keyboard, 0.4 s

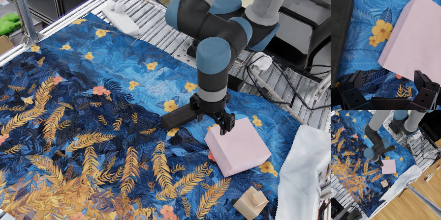R 231 673 467, 25 97 -2, 73 -20 -65, 76. Camera 776, 11 79 60, 99 -13 0

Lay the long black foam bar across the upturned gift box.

> a13 f23 w91 i2 e11 j11
